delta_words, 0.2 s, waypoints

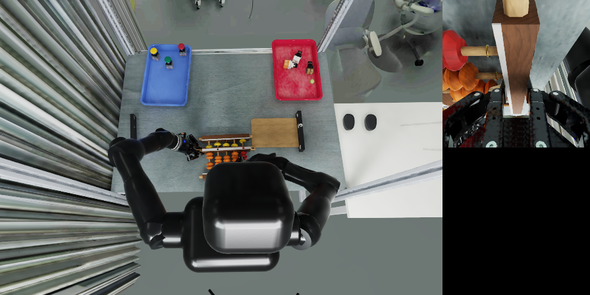R 35 1208 238, -55 83 -7, 6 -5 -100, 27. L -117 1220 357, 63 78 -2, -7 8 99, 21. Camera 1247, -1 96 30, 100 2 0

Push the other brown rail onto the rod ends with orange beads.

R up 2 near 4 tipaway 0 close 27 L left 1 tipaway 0 close 21
